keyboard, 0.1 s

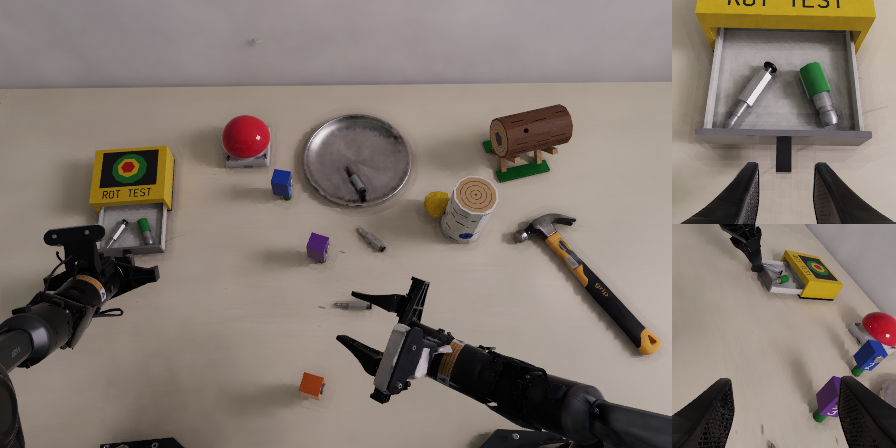R 22 704 191, -81 34 48, 33 -40 85, 55. L -358 813 314, -5 77 64, 100 0 8, 29. Camera 876, 0 90 43, 100 0 0

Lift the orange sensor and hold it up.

R> a1 f12 s9 k3 x1
